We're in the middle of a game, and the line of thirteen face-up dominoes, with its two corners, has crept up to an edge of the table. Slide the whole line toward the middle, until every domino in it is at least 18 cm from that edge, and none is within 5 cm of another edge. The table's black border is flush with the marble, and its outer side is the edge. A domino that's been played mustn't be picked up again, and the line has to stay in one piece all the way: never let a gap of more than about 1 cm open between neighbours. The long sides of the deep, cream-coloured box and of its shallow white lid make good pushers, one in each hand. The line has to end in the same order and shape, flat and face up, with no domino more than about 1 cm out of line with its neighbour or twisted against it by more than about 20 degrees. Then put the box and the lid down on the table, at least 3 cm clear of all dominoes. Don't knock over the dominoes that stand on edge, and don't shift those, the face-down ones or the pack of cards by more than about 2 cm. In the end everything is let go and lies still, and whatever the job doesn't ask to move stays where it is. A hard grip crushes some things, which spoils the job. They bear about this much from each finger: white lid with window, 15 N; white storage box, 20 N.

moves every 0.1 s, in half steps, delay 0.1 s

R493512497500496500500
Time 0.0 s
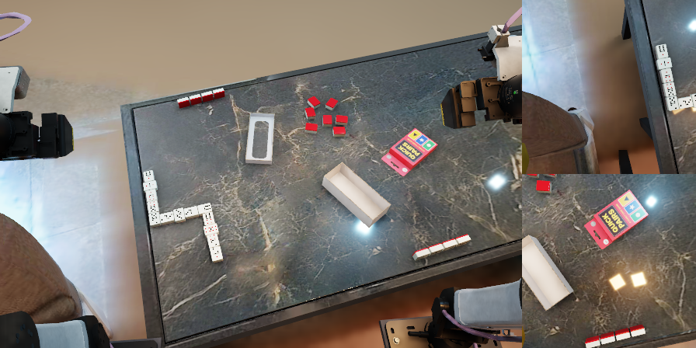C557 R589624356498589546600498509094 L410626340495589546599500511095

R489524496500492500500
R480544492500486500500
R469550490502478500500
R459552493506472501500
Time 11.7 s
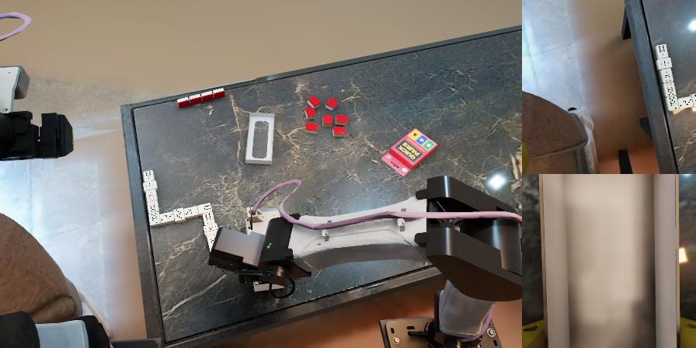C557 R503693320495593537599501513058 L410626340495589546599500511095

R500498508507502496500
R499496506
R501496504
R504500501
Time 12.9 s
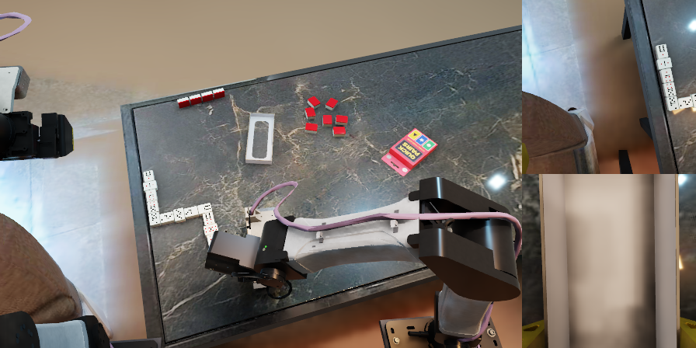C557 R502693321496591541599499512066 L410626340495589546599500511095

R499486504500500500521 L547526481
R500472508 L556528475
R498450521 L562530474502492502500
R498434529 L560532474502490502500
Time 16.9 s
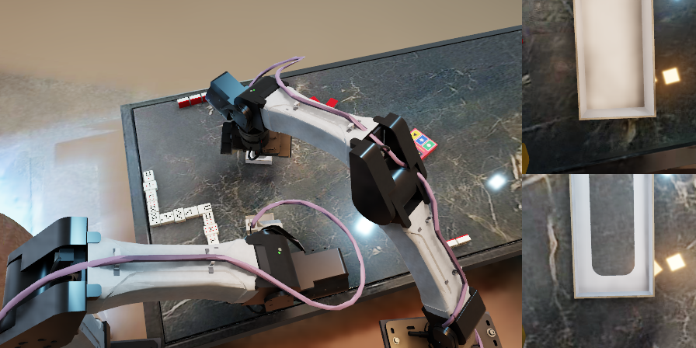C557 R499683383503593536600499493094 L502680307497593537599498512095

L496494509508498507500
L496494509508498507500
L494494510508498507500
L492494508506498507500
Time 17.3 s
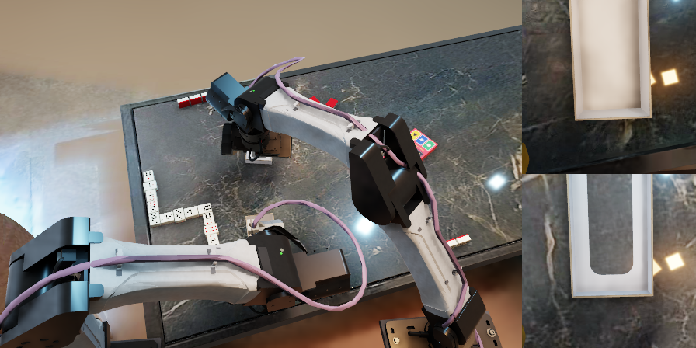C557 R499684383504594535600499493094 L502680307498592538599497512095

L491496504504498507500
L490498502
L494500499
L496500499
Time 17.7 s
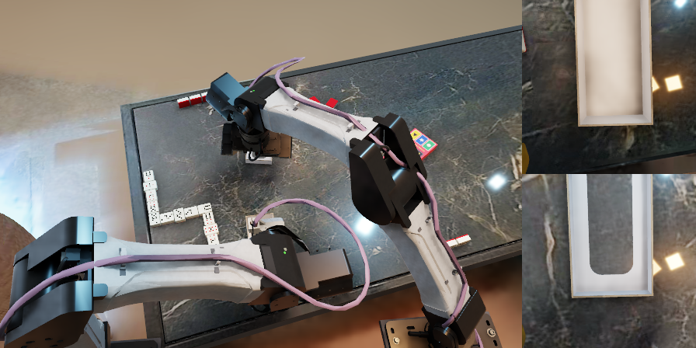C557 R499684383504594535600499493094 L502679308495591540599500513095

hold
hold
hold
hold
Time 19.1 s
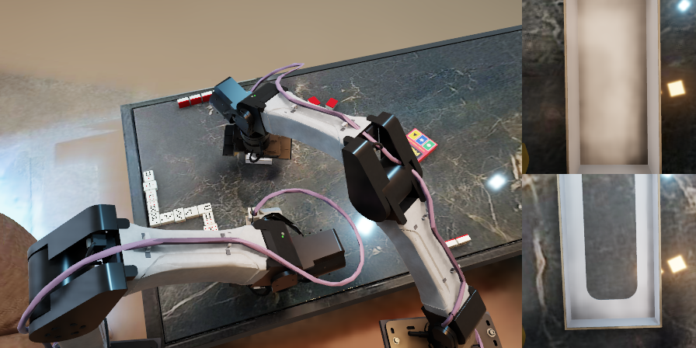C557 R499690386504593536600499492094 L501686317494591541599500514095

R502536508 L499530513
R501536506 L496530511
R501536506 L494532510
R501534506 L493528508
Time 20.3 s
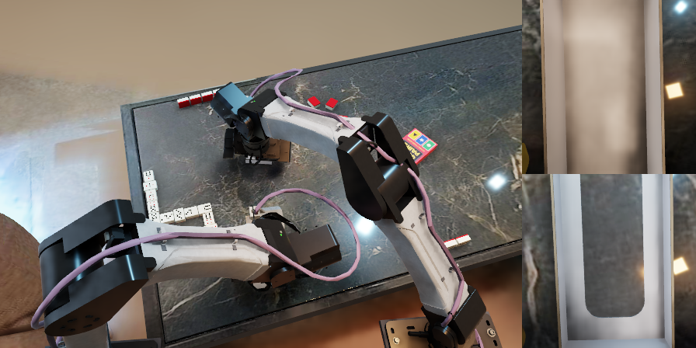C557 R499694388503593537600500492094 L502692320495591542599499514095

R502522502 L492512500
R500512500 L498508498
L502504498
R496496501 L503502497
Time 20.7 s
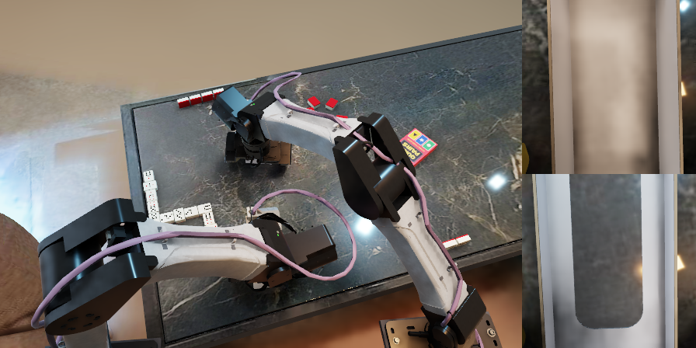C557 R500698388505593535600498493094 L501694321495591541599500513095

R496496501
R496496501
R498496500
R498496500
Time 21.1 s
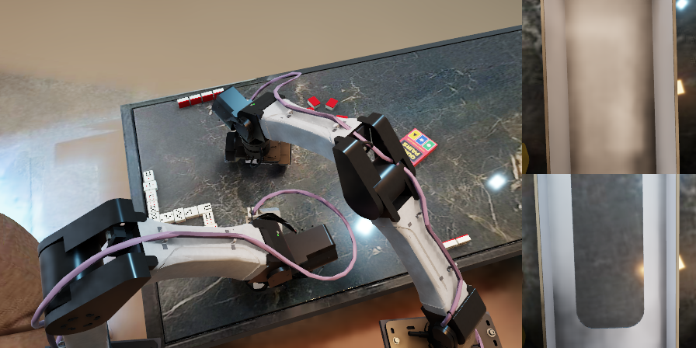C557 R500698388504594535600498493094 L501694321495591541599499513095

R498496500
R498496500
R498496500
R498496500
R498496500
R498496500
R498496500
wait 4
R498496502500500500466 L498500500500500500462
R500498502500500500466 L498500500500500500462
R500498502500500500482 L498500500500500500479
hold
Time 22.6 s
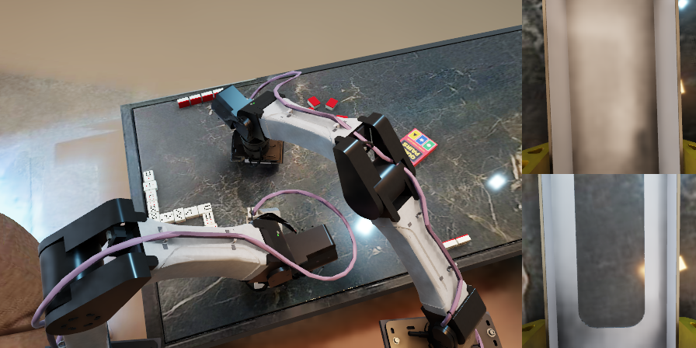C557 R499697388504593536600499493062 L501694321495591541599499513058

R502502498
R502502498
R502502498
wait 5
L498490498
L496480499
R502492498 L489456498
R501484496 L484432500
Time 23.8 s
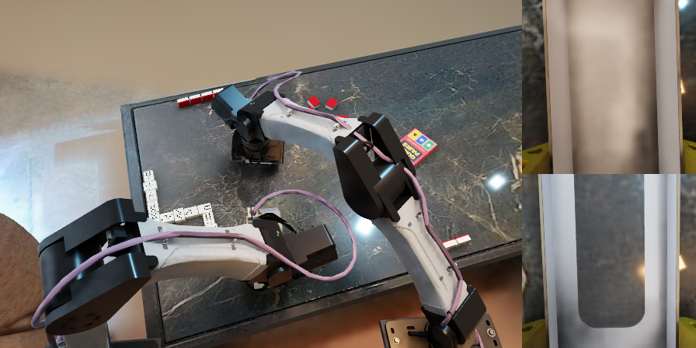C557 R499697388504594535600498493062 L501694320495591540599500513058

R503460493 L471414498500498498500
R504436491500498502500 L465402500
R506416480500496502500 L448420497503498493500
R508400470503494503500 L434442496
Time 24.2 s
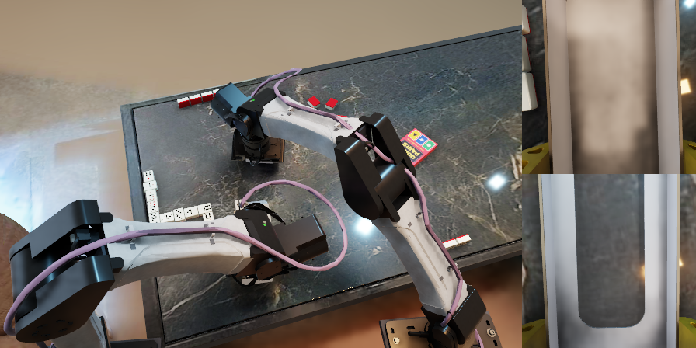C557 R500695387505594534600497493062 L494685320493592540599501515058

R513400448505492505500 L418470492502498498500
R513410431505490505500 L414486491
R517440412505490503500 L419488494500500500500
R513464411505490503500 L423484495
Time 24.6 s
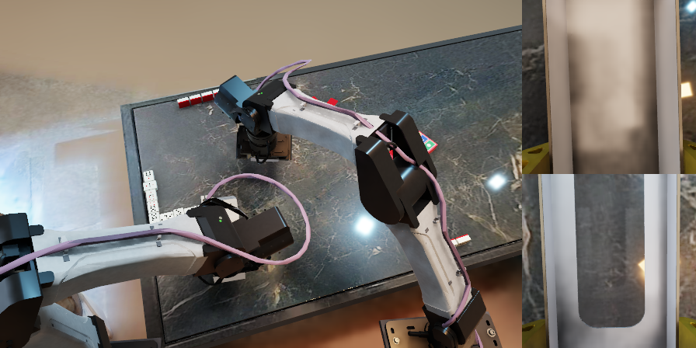C557 R503686381505594533600497495062 L482682319492591540598501517058

R513480413505490503500 L426482500503500495500
R513480419506492507500 L427484502
R512474424508494508500 L426486510
R512470424510496510500 L427486514502504498500
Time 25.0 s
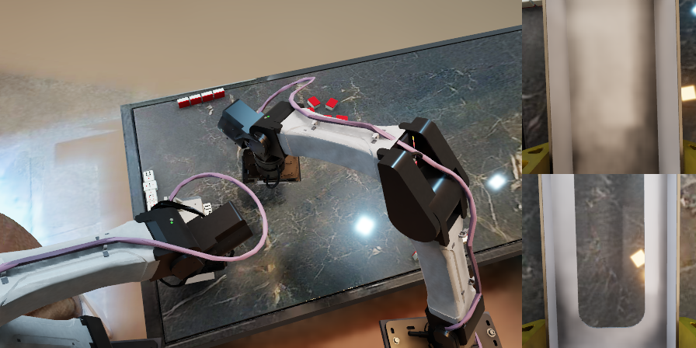C557 R507685365505595531600494503062 L465681319491591539598501521058

R509470422510496510500 L431486523502504498500
R509474422510496510500 L435486529502506498500
R509478422510498508500 L436488537502508498500
R509480422510498508500 L440488542503510497500
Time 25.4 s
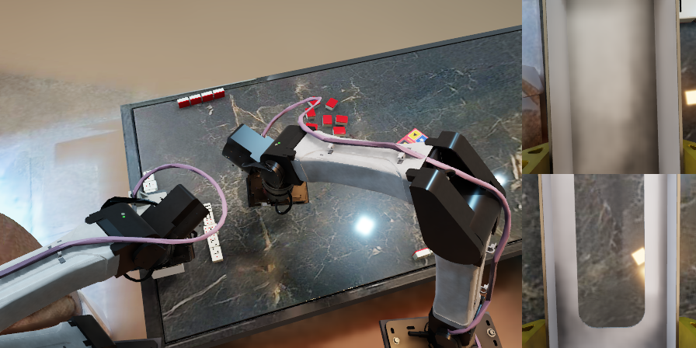C557 R509683351501595532600496508062 L450681322488592538597502526058

R503482423510498506500 L449488554505512495500
R499482422508500507500 L457486563507514494500
R487484425508500507500 L461484574509514494500
R485486423507500505500 L464484580509514494500
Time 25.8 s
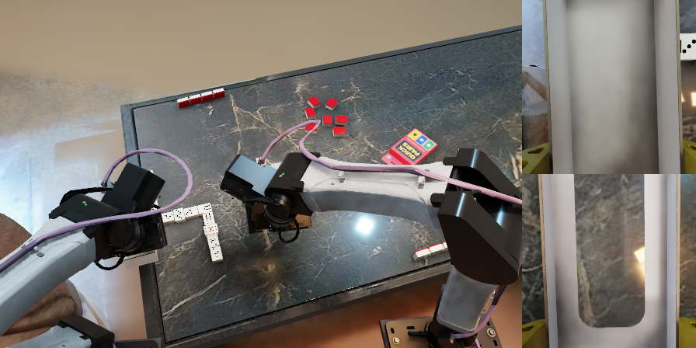C557 R508682337498595532599497513062 L437682328487593535596503529058

R476488428507500503500 L464480588511514495500
R473488432506502501500 L466470598515514495500
R461488445506502501500 L466468606519512494500
R447490456506502501500 L464472606521510495500
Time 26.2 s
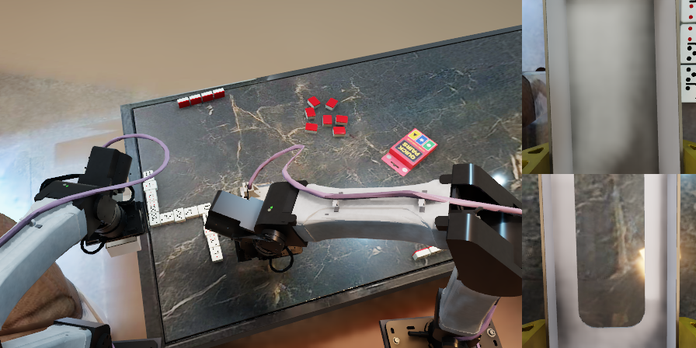C557 R501681325495594533598499518062 L428684335487594530596504529058

R437496467506502501500 L475484592521510495500
R436502471505500497500 L484492577520510498500
R435500474505500497500 L498484564520510498500
R433498476507500496500 L504476554520508498500
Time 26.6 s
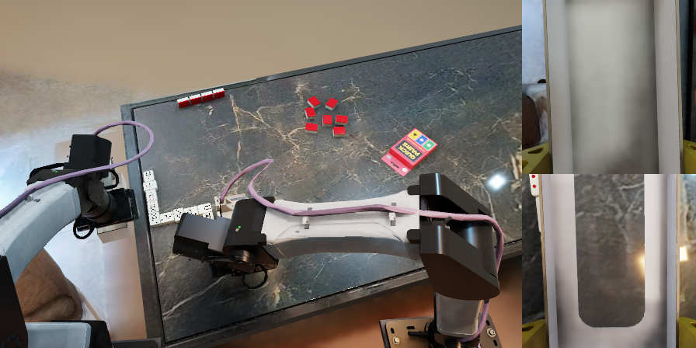C557 R489681318493594533598500521062 L422687342489594531596503528058

R437498475507498496500 L507470548520506498500
R444498478507498496500 L507470541518504498500
R466500485505500495500 L507470539518504498500
R475504489505500495500 L506470538516504498500
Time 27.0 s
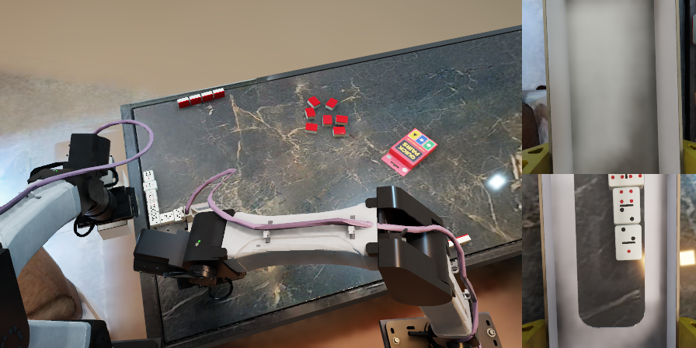C557 R475681314490594533597502524062 L422687344489594533597502526058

R482506492505500493500 L505472534514502497500
R479508490505500495500 L504476528512502497500
R481508490505500495500 L503486516508502498500
R488508490505500495500 L501496504
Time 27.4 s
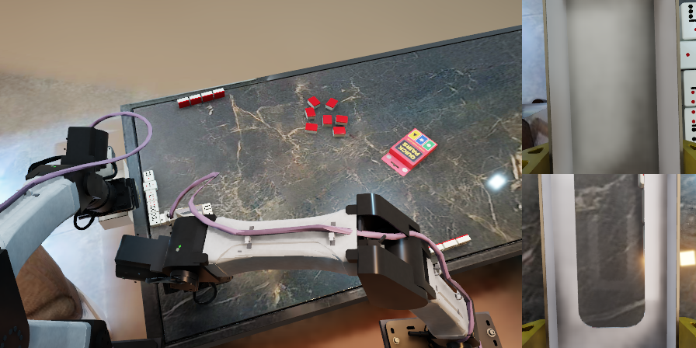C557 R470682312490594533597501525062 L423684348491592539597499525058

R492508493505502497500
R497512497505502497500
R497514497505502497500
R495516497505500497500
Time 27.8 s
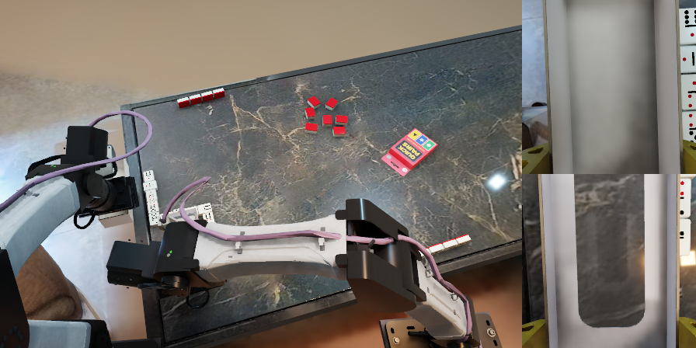C557 R468683311491594533597501526062 L423684349491591539597499525058

R493514497505500497500
R497510497506500499500
R500504498506502499500
R502502500506502499500
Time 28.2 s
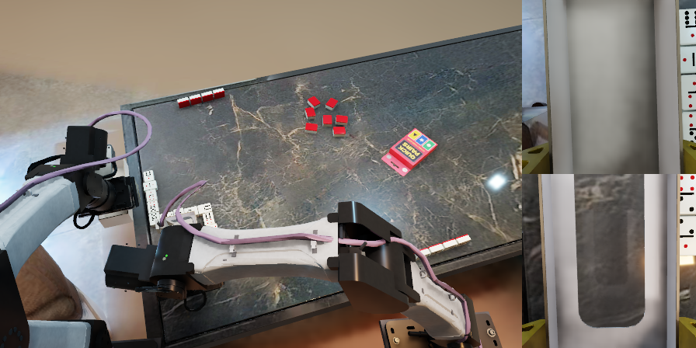C557 R467685311492594532597500526062 L423684349491591540597499525058

R502502500506502499500
R502502502506502499500 L502504498
R502502502506502499500 L502504498
L502504498
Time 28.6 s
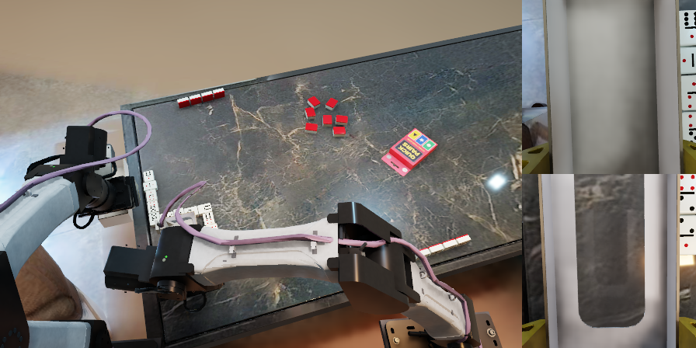C557 R467685311492594533597500526062 L423683349491591540597499525058

L502504498
L502504498
L502504498
L502504498
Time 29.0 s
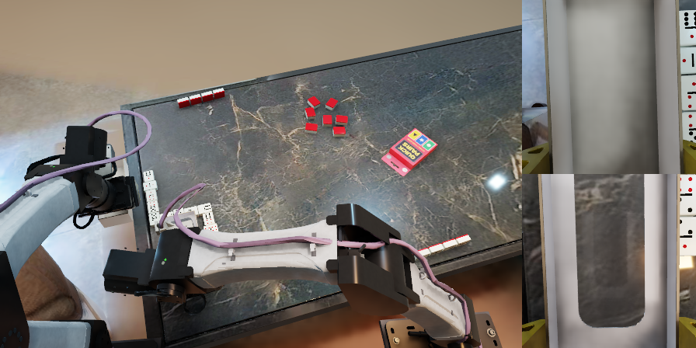C557 R467685311492593535597499525062 L423683349491591540597499525058

L502504498
L502502498
L502502498
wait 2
R499508494 L502508498498498500500
R497516488500498498500 L502514498
R497530488 L502524500
R498540490 L502532502
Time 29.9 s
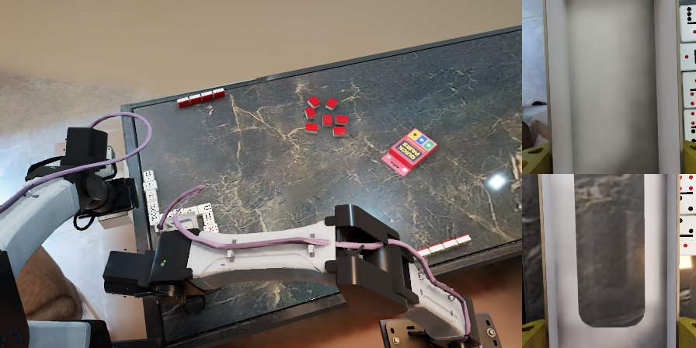C557 R467686310493593535597498526062 L423685348491591539597499525058

R499534496 L503526505
R496532501 L504526507
R493526504 L507522511
R493524504 L506522509
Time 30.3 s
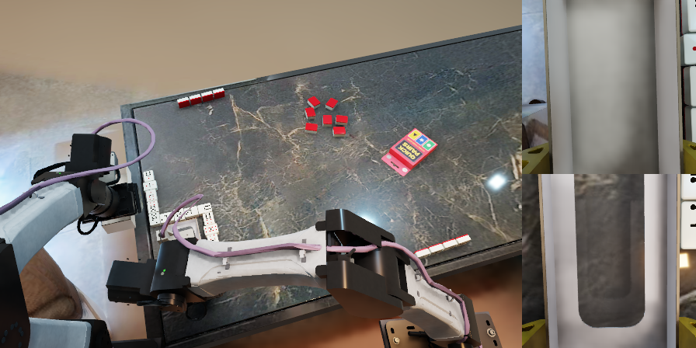C557 R467691309494594535596497526062 L423688348491592539597499525058

R495522507 L506520507
R496522509 L506518509
R496518511 L506516509
R497516515 L508516508
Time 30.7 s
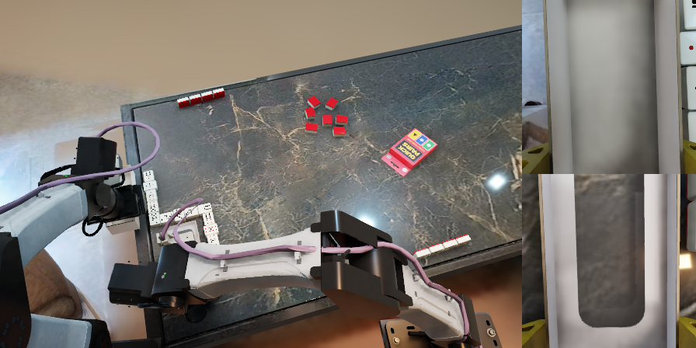C557 R467694309493593535596498526062 L425691348492592539597498524058

R498516517 L508516507
R499512515 L505512505500494502500
R501510514 L499510504501494504500
R503508512 L495508503499494504500
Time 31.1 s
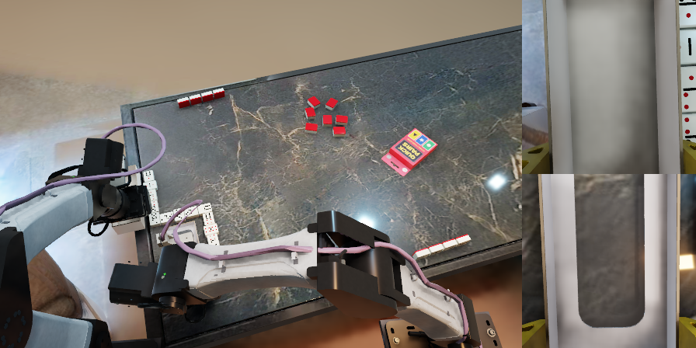C557 R466695310492593535597498526062 L427692349493592540597497524058

R502508510 L492506502499496504500
R502506510 L492506502499496504500
R502506510 L492506502
R501504506 L494506501
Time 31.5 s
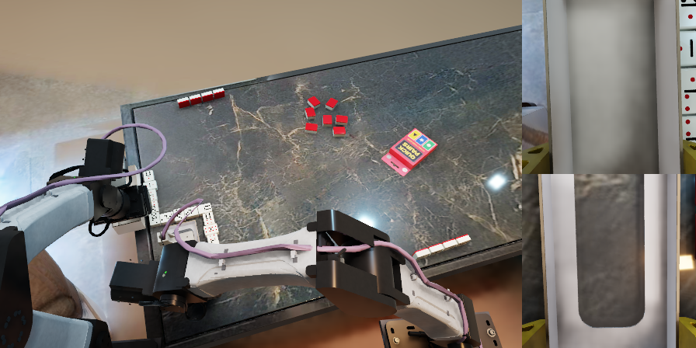C557 R466696311492593535597498526062 L427692349492591540597498525058

L496504501
hold
hold
hold
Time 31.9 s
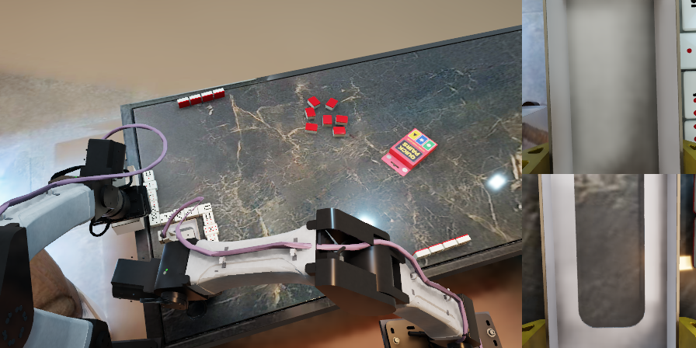C557 R466696312492593535596498526062 L426693349490591539596499526058

hold
R504500499 L506500501
R510502500 L511502504
R519502504 L522502505
R526496506500498502500 L526502508
R537496510 L534496513
